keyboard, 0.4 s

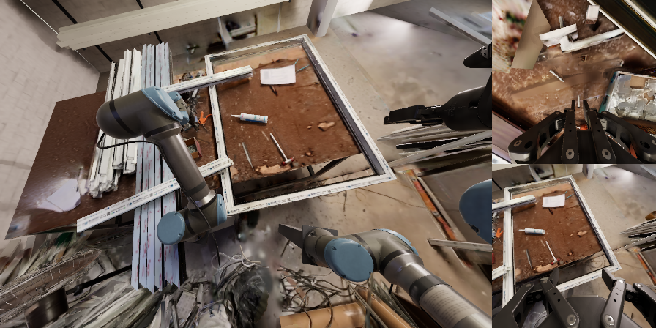R 401 337 240, 7 87 48, 99 -1 -12, 87. L -457 878 651, 1 100 0, -77 0 64, 19. Camera 904, -7 93 36, 100 8 0

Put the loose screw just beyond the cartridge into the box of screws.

L> f4 x1
